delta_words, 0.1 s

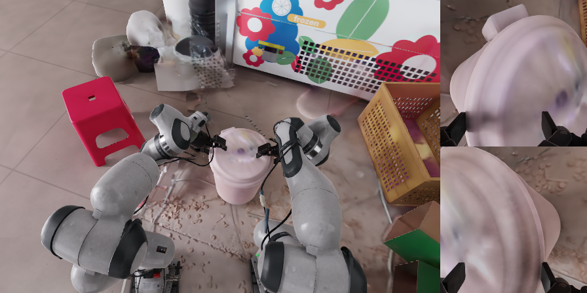R 209 943 544, -48 87 12, 87 48 -3, 89. L 6 937 580, 60 80 6, 80 -59 -14, 89. Camera 1274, 1 84 54, 100 -2 0

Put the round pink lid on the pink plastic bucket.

R left 26 up 9 away 19 ccw 2 tipleft 3 close 1 L right 21 down 1 near 5 tipnear 2 cw 1 tipright 2 close 1
